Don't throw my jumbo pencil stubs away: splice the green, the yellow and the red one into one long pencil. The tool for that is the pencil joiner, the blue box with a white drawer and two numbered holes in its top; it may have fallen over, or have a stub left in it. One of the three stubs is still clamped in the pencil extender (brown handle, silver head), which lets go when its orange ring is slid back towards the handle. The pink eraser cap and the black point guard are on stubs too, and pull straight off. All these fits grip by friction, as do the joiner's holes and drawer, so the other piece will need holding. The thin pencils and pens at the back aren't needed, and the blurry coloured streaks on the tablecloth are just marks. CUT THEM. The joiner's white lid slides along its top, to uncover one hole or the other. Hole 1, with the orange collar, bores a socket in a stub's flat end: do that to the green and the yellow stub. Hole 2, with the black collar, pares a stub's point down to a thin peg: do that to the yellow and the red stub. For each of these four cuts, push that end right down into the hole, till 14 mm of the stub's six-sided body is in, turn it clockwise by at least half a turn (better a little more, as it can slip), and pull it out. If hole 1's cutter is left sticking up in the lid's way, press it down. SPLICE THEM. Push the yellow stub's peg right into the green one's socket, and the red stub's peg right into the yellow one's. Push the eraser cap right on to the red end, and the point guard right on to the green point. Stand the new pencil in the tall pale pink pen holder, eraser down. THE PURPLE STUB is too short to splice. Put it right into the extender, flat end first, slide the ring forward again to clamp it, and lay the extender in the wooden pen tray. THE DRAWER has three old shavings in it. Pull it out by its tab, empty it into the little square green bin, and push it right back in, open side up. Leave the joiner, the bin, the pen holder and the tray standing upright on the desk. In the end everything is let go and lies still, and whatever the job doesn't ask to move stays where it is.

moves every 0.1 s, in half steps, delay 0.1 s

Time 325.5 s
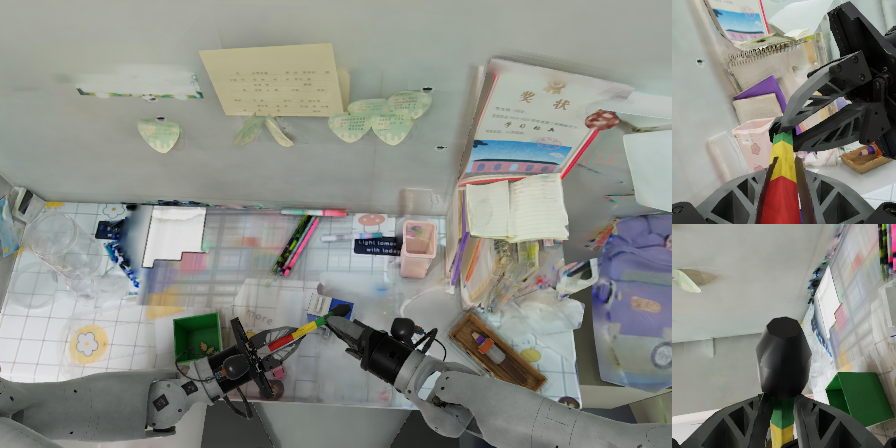C566 R493761319418517555509598484013e607707252 L487760313588501548546525415017e382698266

R495500496 L499498502500500500521
R502502501 L496500502
L496500502
R503502502 L496500505
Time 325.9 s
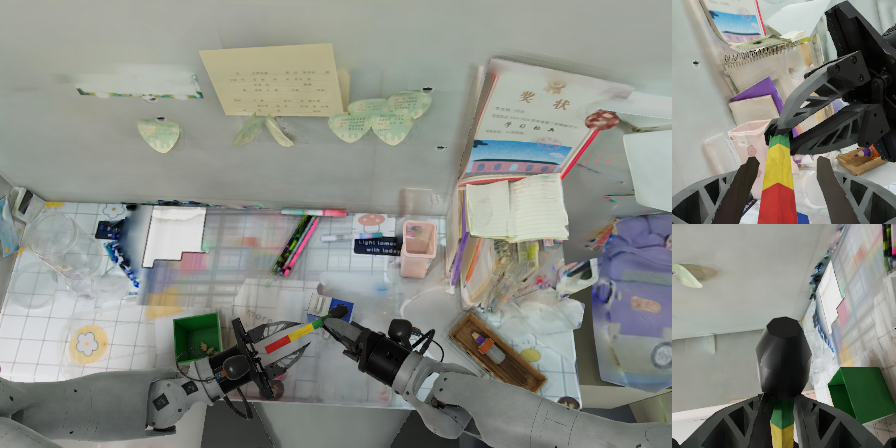C566 R492760318417516554509598484013e607707252 L487760313588501547545525414040e381698266

R503502502 L496500505
R503502502 L498500503
R503502502 L498502503
R513502507 L487502498
R523502512 L476500492
R530500517 L468502489
R529498518 L469500488
R529496518 L469500488
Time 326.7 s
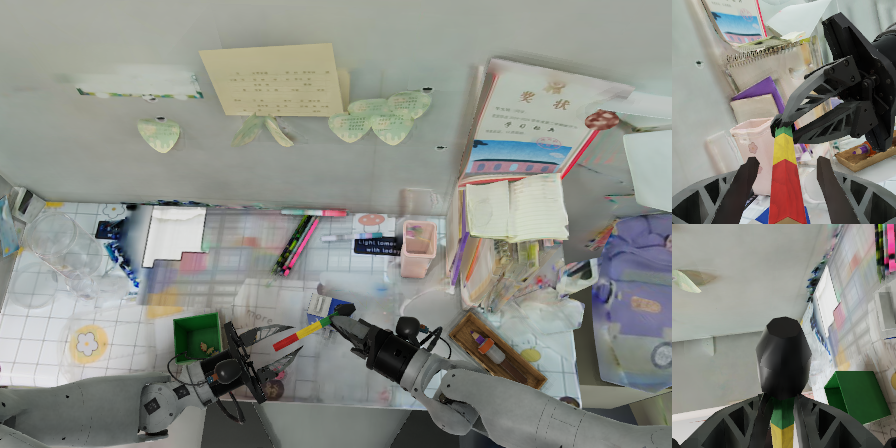C566 R496761319417517554509598484013e608706251 L483760311588500547545525414040e380697263

R519496514 L479500495
R519496514 L492502501
R522496514 L498500503
R530498519 L498500503e497504488
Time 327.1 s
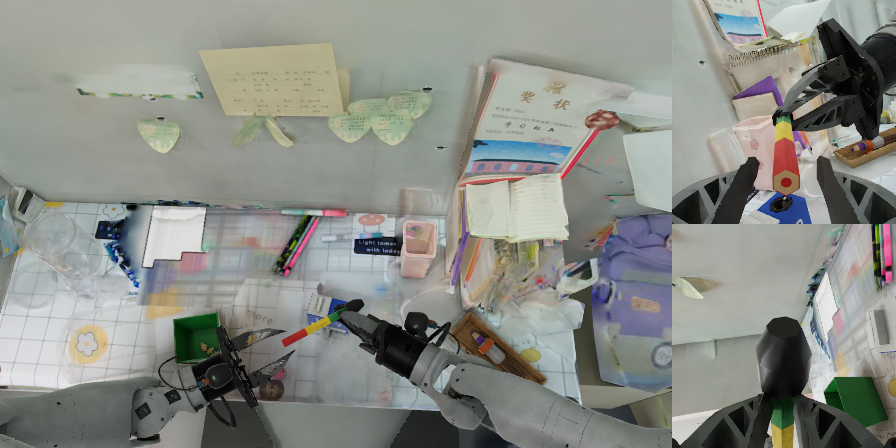C566 R500761321417517554509598484013e609704250 L480760309588501547545525414040e379696260

R529498518 L498500503e497504488
R530496519 L493504503
R518496513 L493504503
R509496509 L493514503498498516500
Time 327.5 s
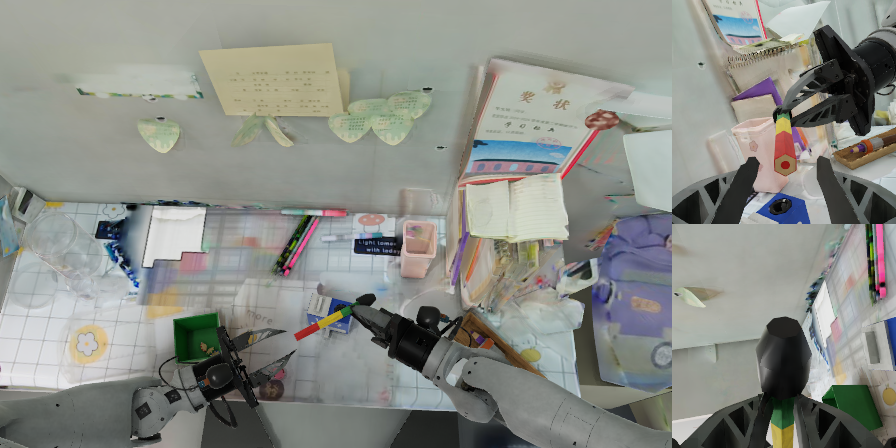C566 R505761324417517554509598484013e610703249 L480759309589500546545525414040e378696259

R500496503 L493524500498500530500
R500496503 L490518500498502533500
R500496503 L488518503498500533500
R500496503 L488520503497500535500
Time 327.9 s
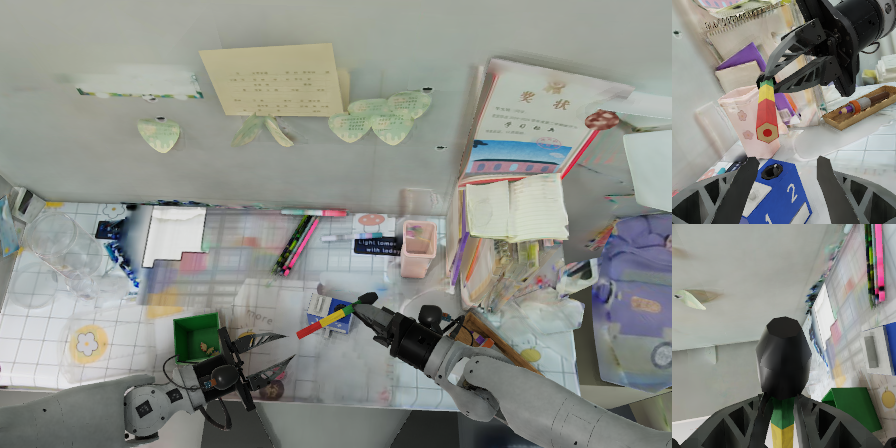C566 R505761324417517554509598484013e610703249 L480765308587520545537532413040e376693254

R500496503 L490520500494504535500
L490518503494504535500
L491516506497504535500
L493516503498506530500
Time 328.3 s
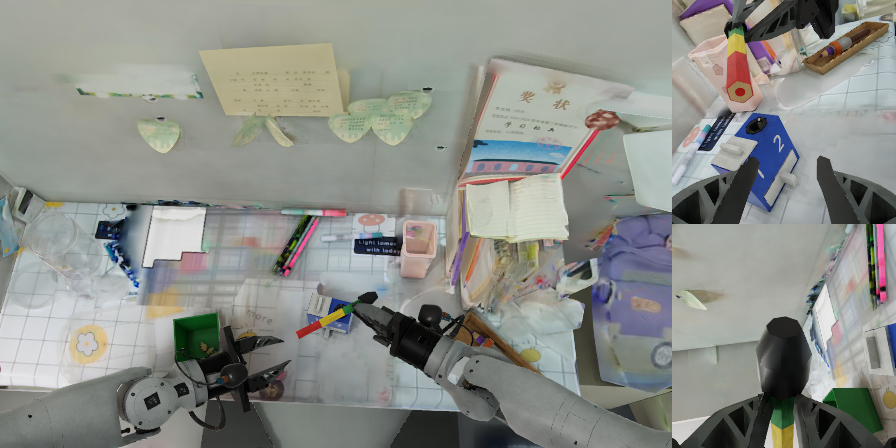C566 R505760325417516554509598484013e610703249 L478771306580545540525536410040e374689249

L493514503497506528500
L493516503496508529500
L496516502496508529500
L498516503496508529500
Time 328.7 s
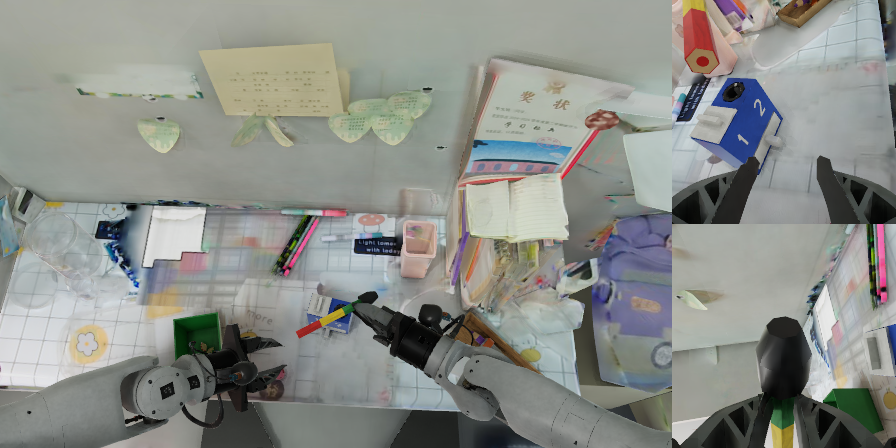C566 R505760325418516554509598484013e610703249 L476776306569564534512536408040e375688251

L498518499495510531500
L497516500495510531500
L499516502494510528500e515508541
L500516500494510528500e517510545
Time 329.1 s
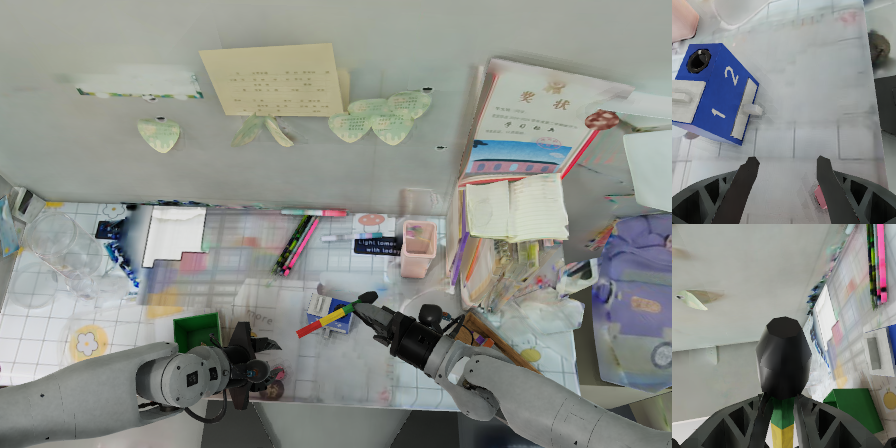C566 R505760325418516554509598484013e610702249 L474781305555579527498533406040e377688258

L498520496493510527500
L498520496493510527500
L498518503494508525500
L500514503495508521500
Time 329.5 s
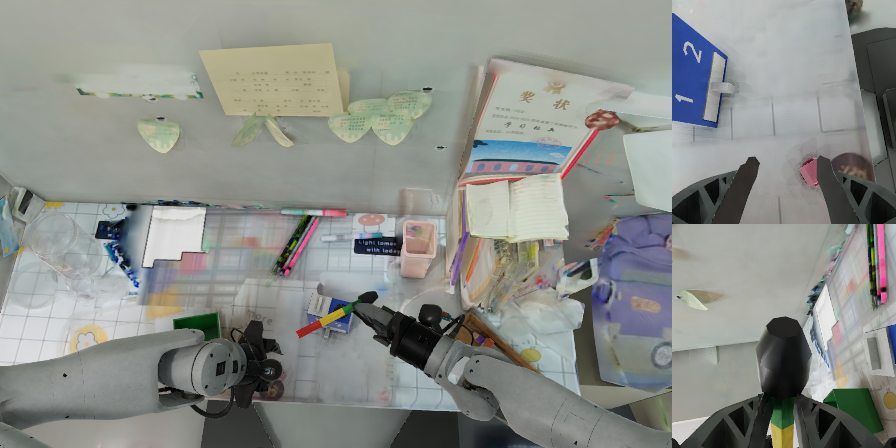C566 R505760325418516554509598484013e610702249 L473785303539590518486526404040e381689268

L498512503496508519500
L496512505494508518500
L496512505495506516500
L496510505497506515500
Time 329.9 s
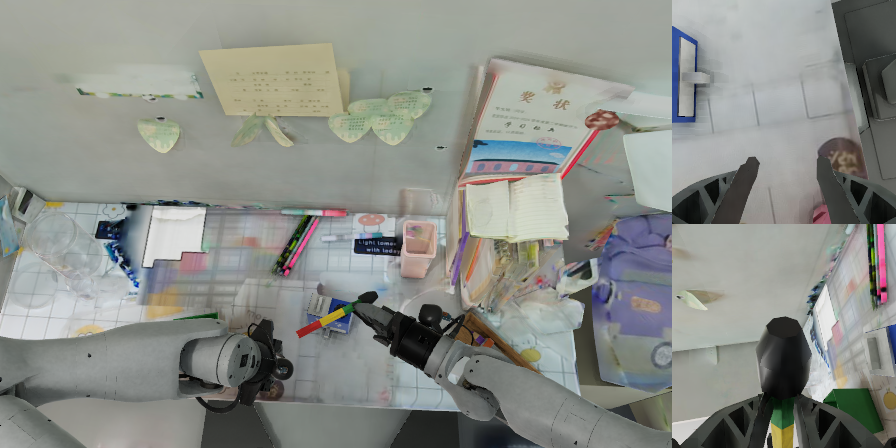C566 R505760325418516554509598484013e610702249 L473788303527596512477519405040e387689277

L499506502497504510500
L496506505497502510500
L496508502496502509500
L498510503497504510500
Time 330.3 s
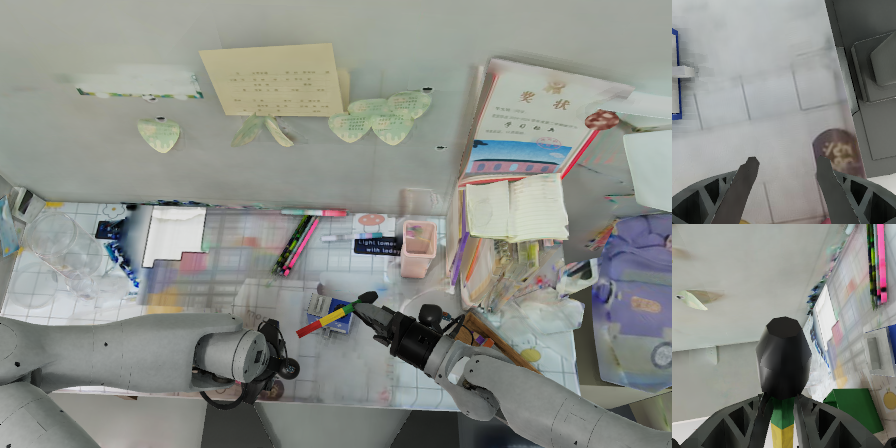C566 R505760325418516554509598484013e610702249 L473790302520598509473514405040e391688282

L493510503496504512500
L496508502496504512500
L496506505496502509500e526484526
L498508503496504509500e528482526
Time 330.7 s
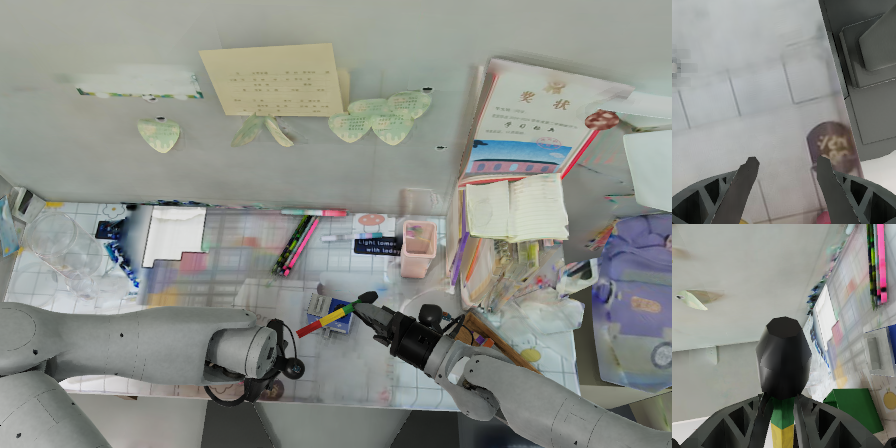C566 R505760325418516554509598484013e610702249 L472792302512599505469509405040e396688287

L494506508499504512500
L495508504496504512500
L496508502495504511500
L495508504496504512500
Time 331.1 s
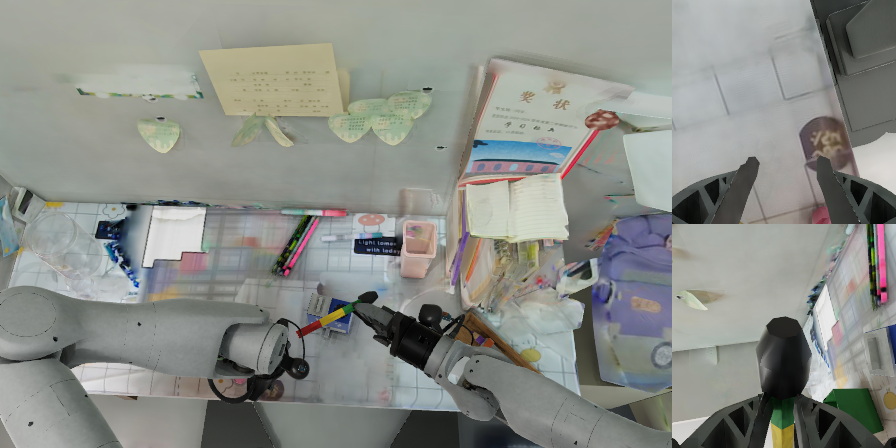C566 R505760325418516554509598484013e610702249 L472793301505600501465503406040e401685291

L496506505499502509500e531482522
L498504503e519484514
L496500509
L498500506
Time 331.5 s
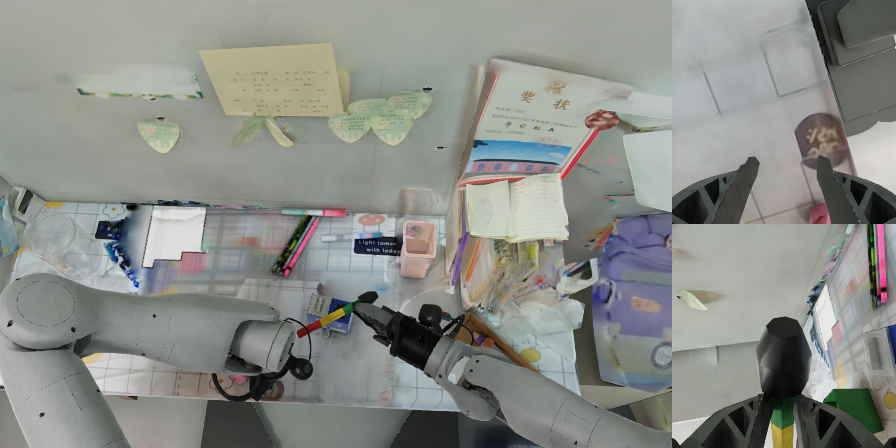C566 R505760325418516554509598484013e610702249 L471794301501600500463500407040e405683294

L498500506
L499500504
L499500504
L498500503
L496500505
L498500506
L498500506
L499500504
L498498503
L498498503
L499500504
L498500503
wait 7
L487500501
L477500498
L471500496
L471498496
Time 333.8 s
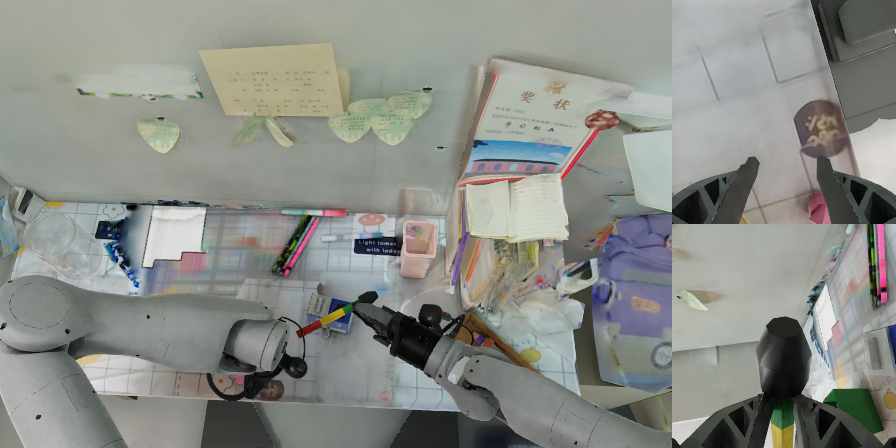C566 R505760325418516554509598484013e610702249 L468795302500600500464500407040e404682293

L471498496e487478491
L474498496e491478491
L475498497
L486500499
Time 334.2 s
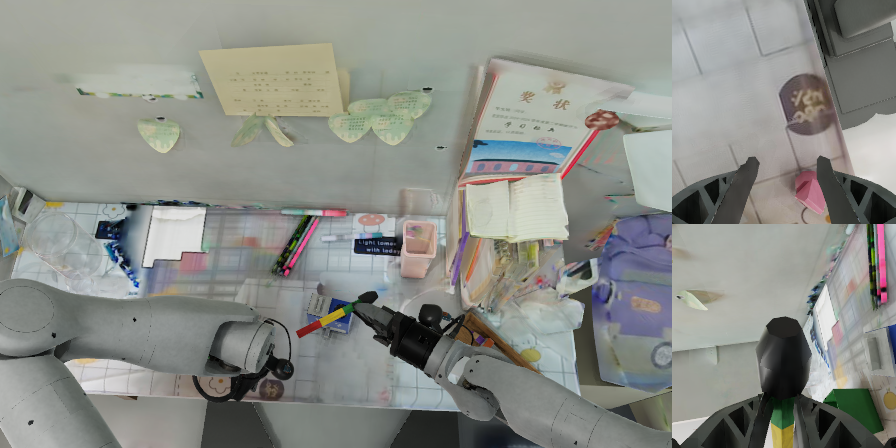C566 R505760325418516554509598484013e610702249 L462795301500600500464500407040e401679291

L487500498
L485498497
L484498495
L485500497
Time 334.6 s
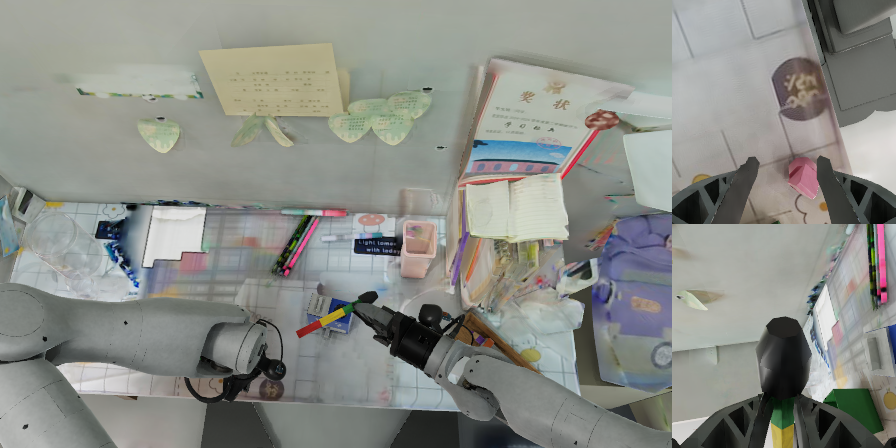C566 R505760325418516554509598484013e610702249 L459795301500600500464500407040e399678289

L485500497
L488500496e501486498
L490498497e503484500
L491498499
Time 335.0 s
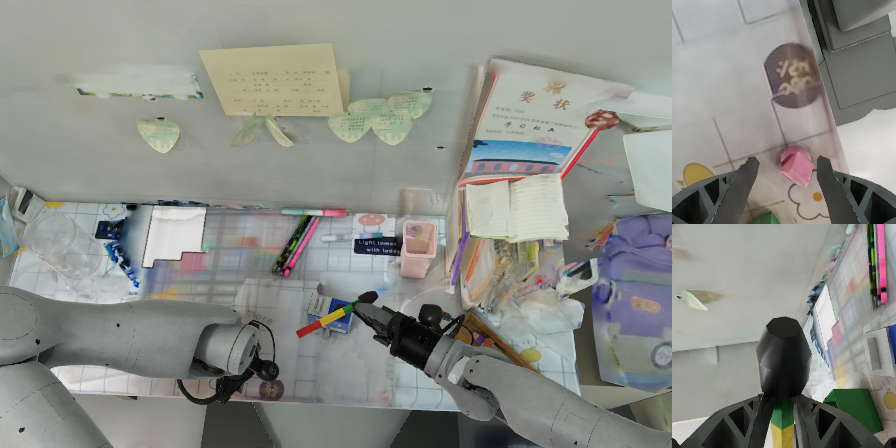C566 R505760325418516554509598484013e610702249 L456795300500600500464500407040e397676288

L493498500
L492500497
L492500497
L491500496
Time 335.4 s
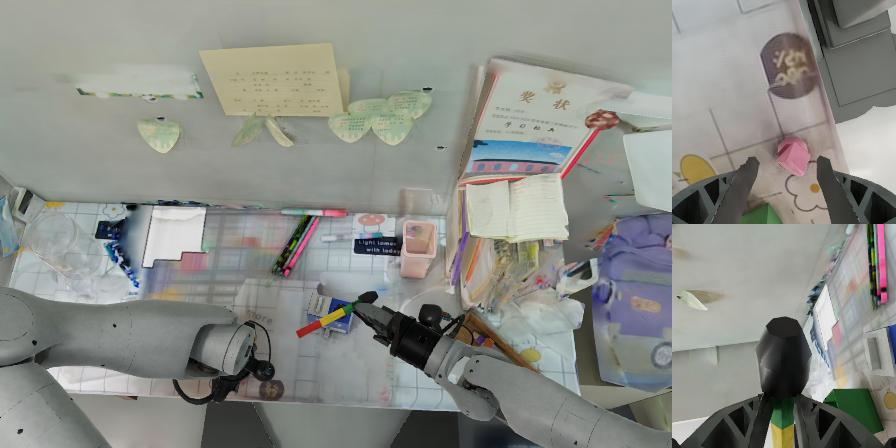C566 R505760325418516554509598484013e610702249 L454795300500600500464500407040e397675287

L491498499
L492498497
L492500497
L491500496
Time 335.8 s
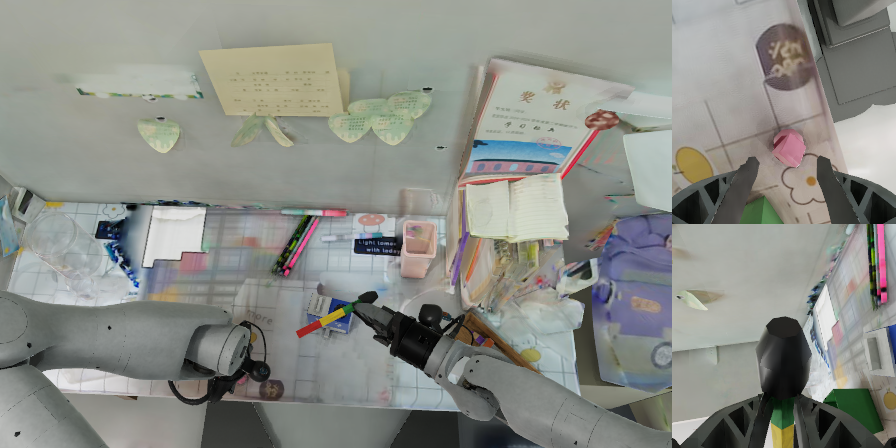C566 R505760325418516554509598484013e610702249 L452794300500600500464500407040e396674286

L491500496
L494500498
Le505492504
Le506492505
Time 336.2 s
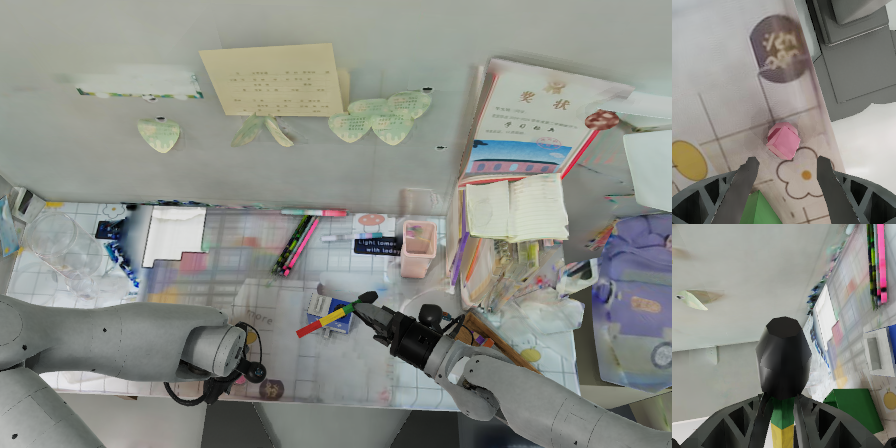C566 R505760325418516554509598484013e610702249 L451795300500600500464500407040e395674285

hold
hold
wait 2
L503508500500498500500
L501518498500494500500
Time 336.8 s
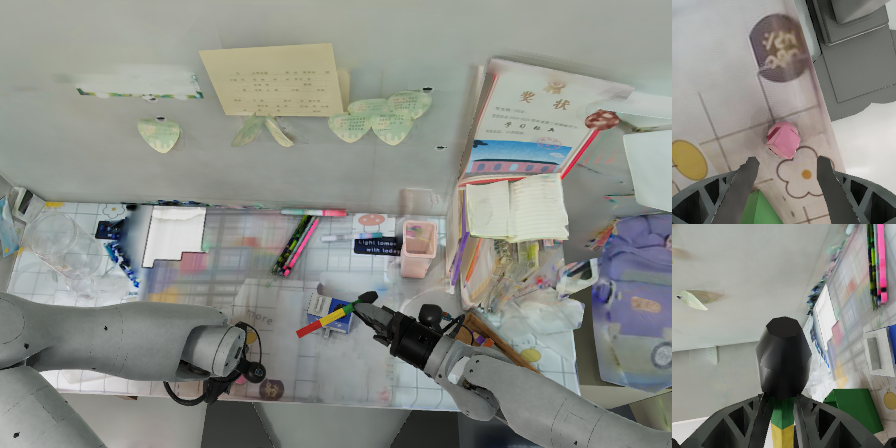C566 R505760325418516554509598484013e610702249 L451795300500600500464500407040e395674286

L500522497499492502500
L500522497499492502500
L500516500
L498514499
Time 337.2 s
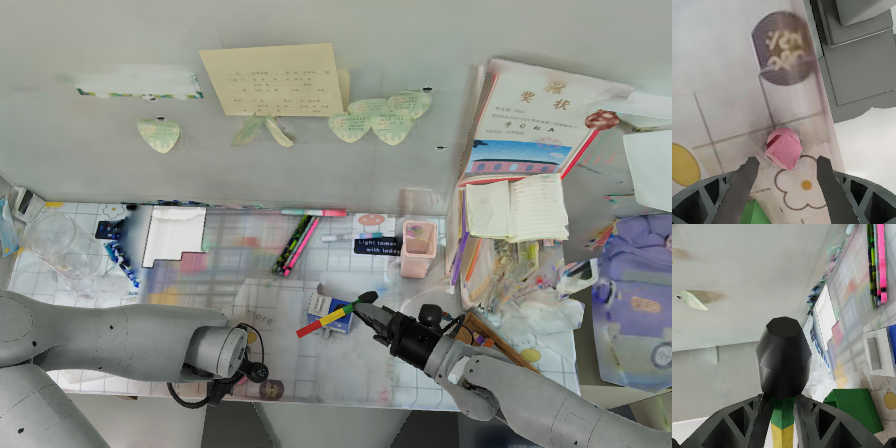C566 R505760325418516554509598484013e610702249 L451798299500600500468500405040e396676287

L500514500
L502514501
L502512501
L500512500
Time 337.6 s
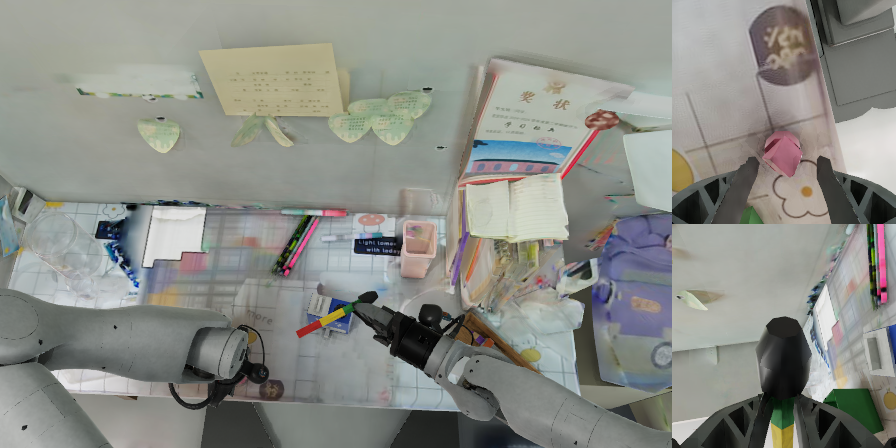C566 R505760325418516554509598484013e610702249 L451801300500600500469500405040e397678287

L501512498500498500500
L501510498
L500508500
L499510502
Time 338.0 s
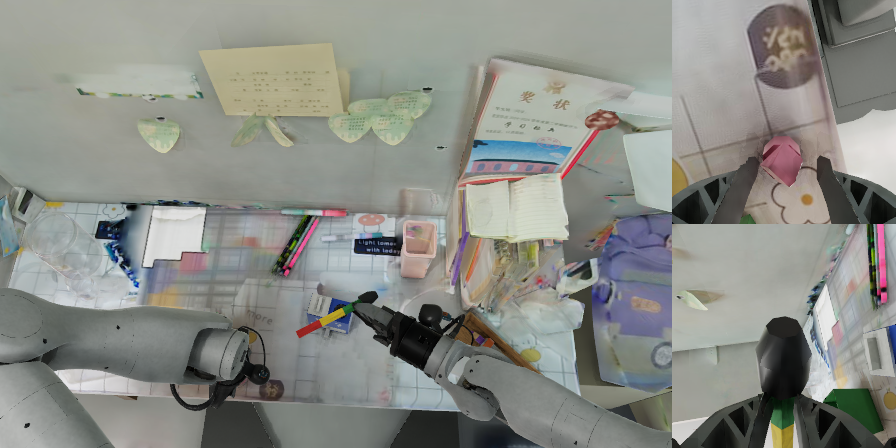C566 R505760325418516554509598484013e610702249 L451803299500600500469500405040e397679288

L500510500
L500510500e510500507
L502510501e511498508
L499510502
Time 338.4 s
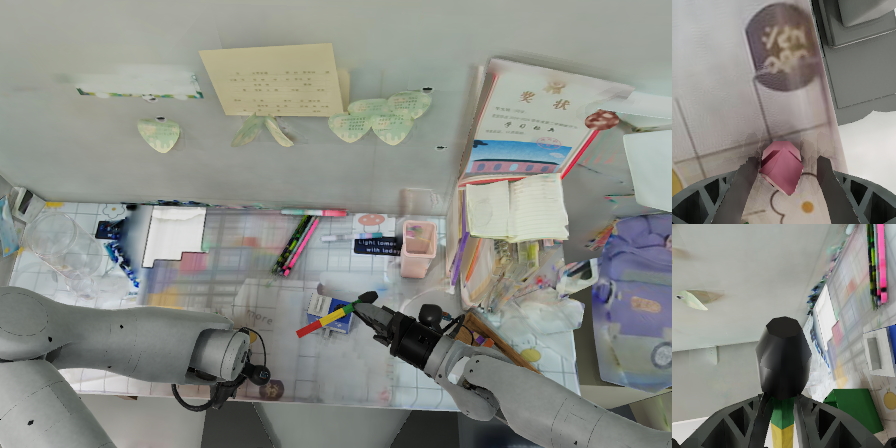C566 R505760325418516554509598484013e610702249 L451804299500600500470500405040e398680289

L499510502
L498512499
L498508499
L498504499
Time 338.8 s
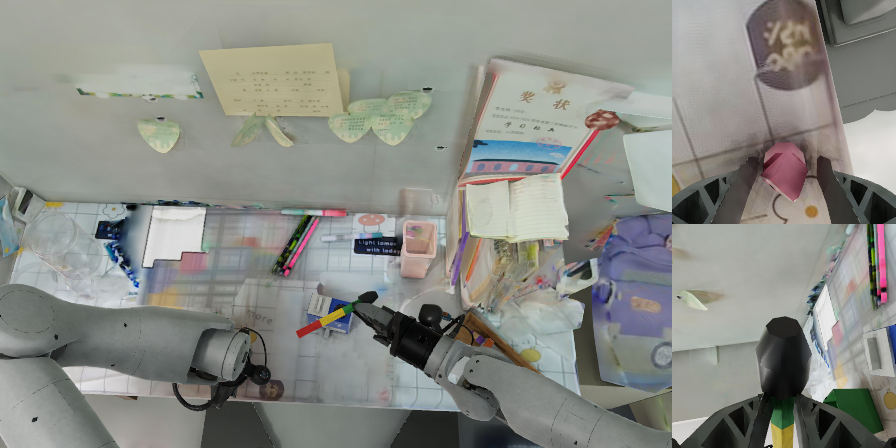C566 R505760325418516554509598484013e610702249 L451806300500600500470500405040e399681290

hold
hold
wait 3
R506506499499506502490 L500500500500500500469
R510512500498510503490 L500500500500500500469
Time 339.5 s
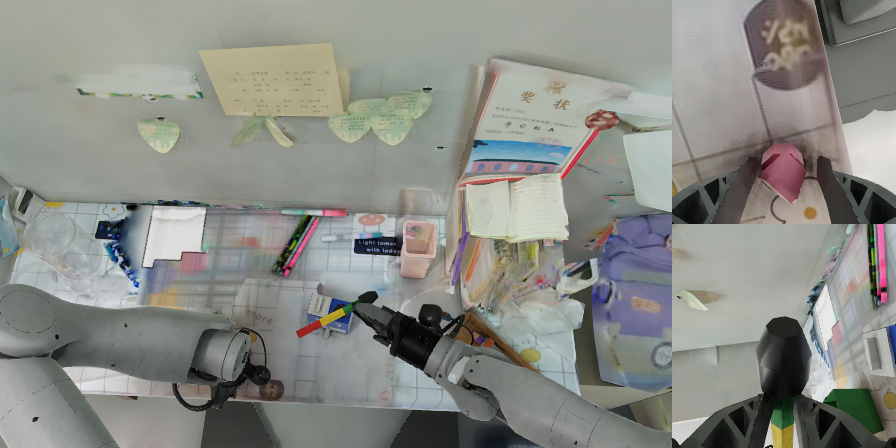C566 R506760325418516555509598484013e610703248 L451806299500600500470500405034e399681290

R509518494496510505490 L500500500500500500482
R509518494498510506490 L500500500500500500485
R509520494496512505490 L500500500500500500485
R509520494496512505490 L500500500500500500485
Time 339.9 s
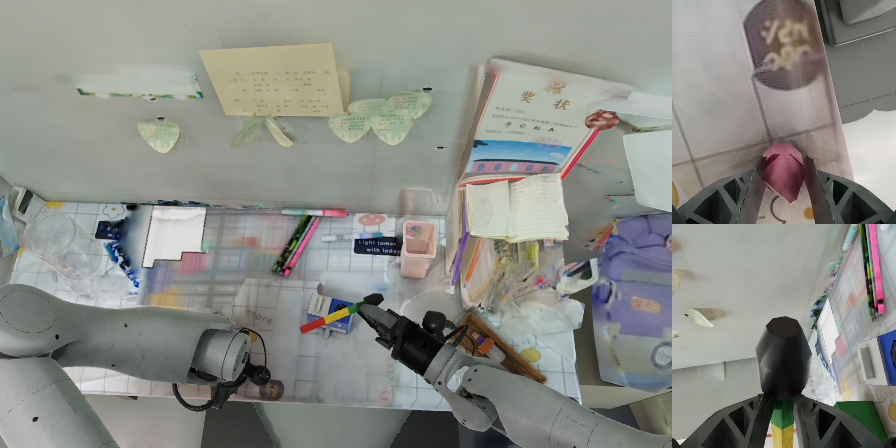C566 R508762325422514561504598483013e610704248 L451806299500600500470500405025e399681290

R504514491498508503490 L502488501
R503512492498504503490 L502476501500500497490
R501508496499504504490 L502468504
R502510497499504502490 L502470504502498497490
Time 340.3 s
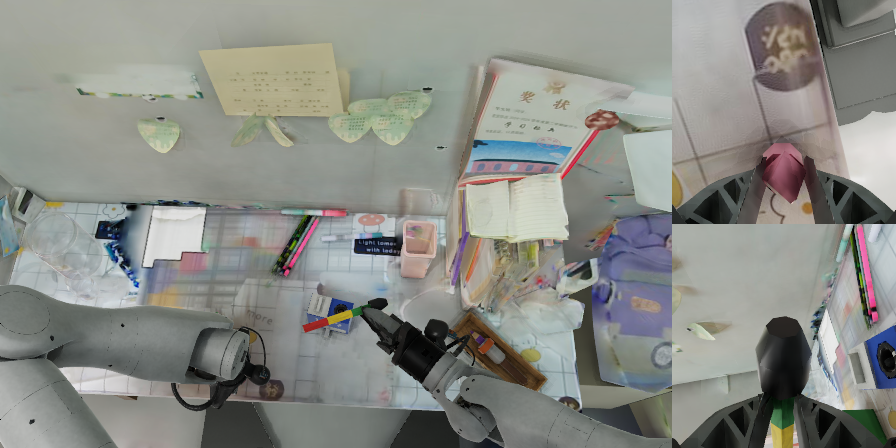C566 R510764324426512566500598482013e610705247 L451804299501600499470500405025e398679289

R504512495498506503490 L507472507503496490490
R505512496498508503490 L513474509500494483490
R502514494498506503490 L511476513500494483490
R504512495499506504490 L513478512501494481490
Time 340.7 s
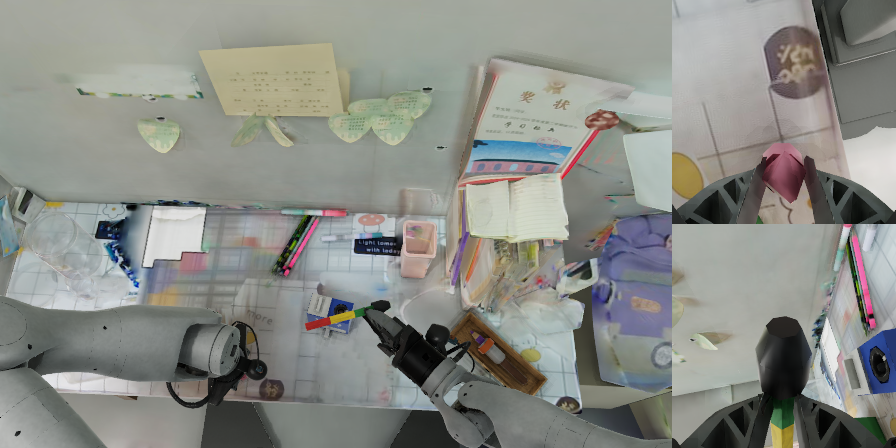C566 R511766324429511569497598482013e609706247 L453799301509600500472503404025e394677284

R505512496499506504490 L515478513501494478490
R504512495498506503490 L513480512500494480490
R504512495498506503490 L514480515500494480490
R504512495498506503490 L515478516501494478490
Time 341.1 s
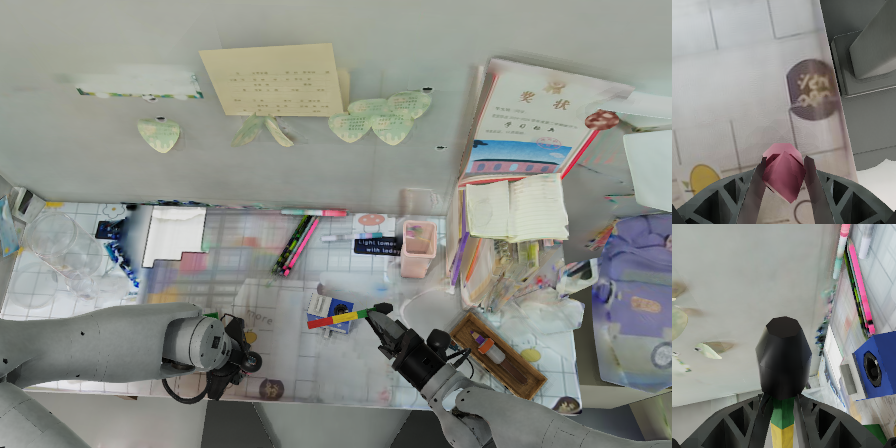C566 R512767324432509573494598482013e609708247 L457795302524597500476506403025e388676278

R504512495498506503490 L514476518502492477490
R501508496 L509484514500494483490
R501510496498504503490 L509484514499494484490
R505512496499506504490 L517480515500494480490
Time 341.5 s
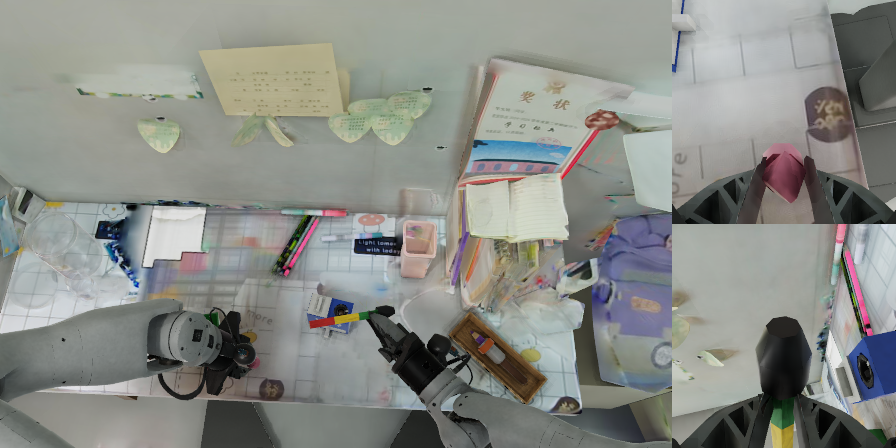C566 R513769324434508575491598481013e608709247 L460791305538593501481509402025e384677273

R504512495499506504490 L513482512498494482490
R504514495498506503490 L512484511498494482490
R504514495498506503490 L515480513498494479490
R504512495499506504490 L512484511497494480490
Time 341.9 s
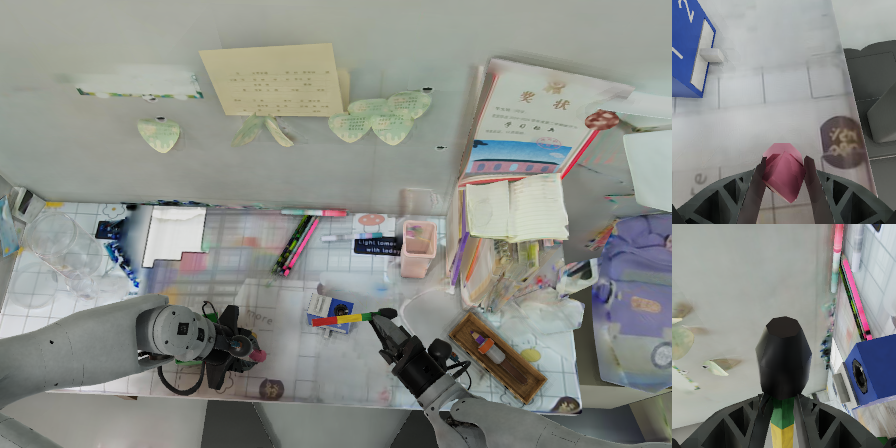C566 R515771323438507578487597481013e608711247 L463787307551586502485511402025e382678270

R504510495499506504490 L513484512497494480490
R502512497498506503490 L516480512498494479490
R501510496499506502490 L513482512497494480490
R501508496500506503490 L513482512498494479490
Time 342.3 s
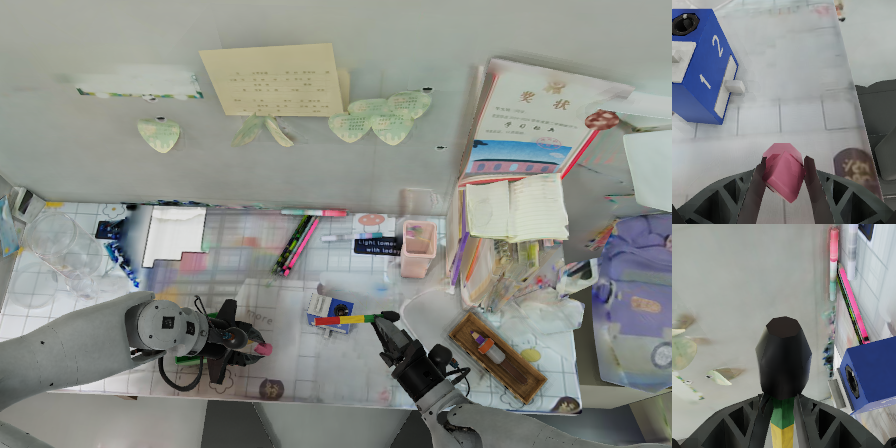C566 R516772323442506581484597482013e607713247 L467783309563578503490511401025e381680268

R502510497499506504490 L515482513496494478490e494518491
R501510498 L512484511497494480490
R501508498499504504490 L513484509497496480490
R501508498501508506490 L516482512496496478490
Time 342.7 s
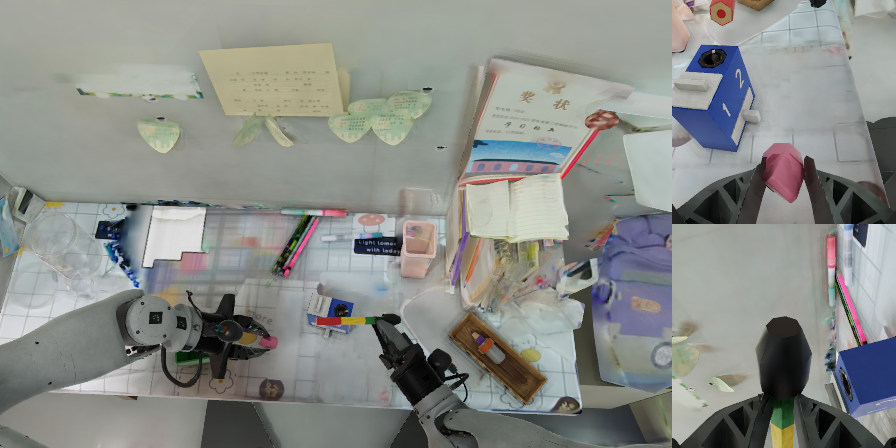C566 R517774323445504583481597482013e606715247 L470779312574567503495511401025e380683266

R500510497500506503490 L513486512497496483490
R495506496 L511488508496496485490
R496500499 L516484509496496482490
R491498499 L516486509496498482490
